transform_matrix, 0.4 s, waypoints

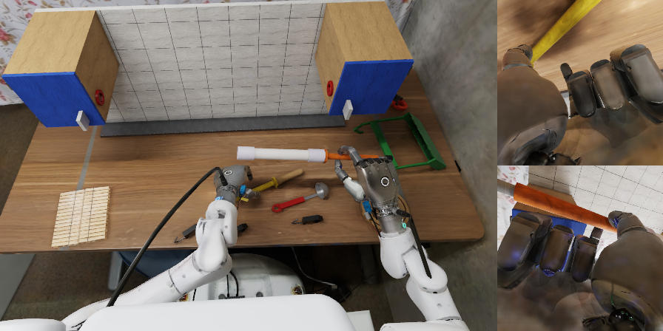R 452 -270 219, 83 42 -37, -49 25 -83, 11, tips -40 -155 236, -40 -176 238, -19 -147 138, 2 -150 134, 22 -156 126. L 468 -50 42, 12 -28 -95, 93 37 0, 44, tips -75 141 227, -76 197 228, -35 155 128, -17 158 123, 1 165 116. Camera 19 -17 903, 52 -2 -85, -5 -100 0
right matrix: 0.257 -0.493 0.831 0.452 -0.872 0.252 0.420 -0.270 -0.416 -0.833 -0.365 0.219; gripper: 0.011; thumb: -0.040 -0.155 0.236; index: -0.040 -0.176 0.238; middle: -0.019 -0.147 0.138; ring: 0.002 -0.150 0.134; little: 0.022 -0.156 0.126
left matrix: -0.354 0.928 0.116 0.468 0.885 0.372 -0.278 -0.050 -0.302 0.005 -0.953 0.042; gripper: 0.044; thumb: -0.075 0.141 0.227; index: -0.076 0.197 0.228; middle: -0.035 0.155 0.128; ring: -0.017 0.158 0.123; little: 0.001 0.165 0.116

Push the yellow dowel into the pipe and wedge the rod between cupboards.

right matrix: 0.257 -0.493 0.831 0.452 -0.871 0.253 0.420 -0.271 -0.418 -0.832 -0.365 0.219; gripper: 0.000
left matrix: -0.357 0.927 0.111 0.468 0.886 0.374 -0.275 -0.057 -0.297 0.000 -0.955 0.015; gripper: 0.043
